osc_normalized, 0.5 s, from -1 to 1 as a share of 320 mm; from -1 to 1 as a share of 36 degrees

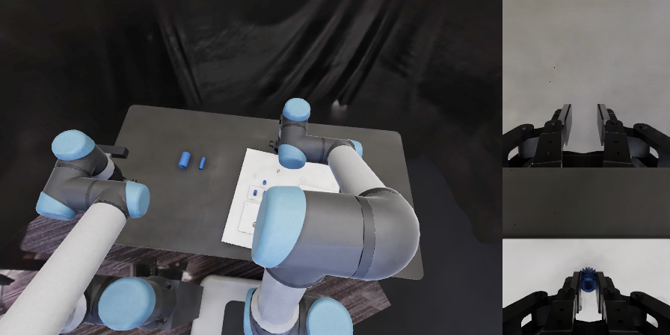R 532 -137 61, 0 0 -100, -13 -99 0, 14. L 310 381 140, 0 -1 -100, 0 -100 1, 25. Camera 40 -42 951, 44 3 -90, 10 -100 2

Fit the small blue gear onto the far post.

[0.001, 0.000, -0.004, 0.003, 0.042, 0.000, 1.00, 0.000, 0.000, 0.000, 0.000, 0.000, 0.000, 0.41]
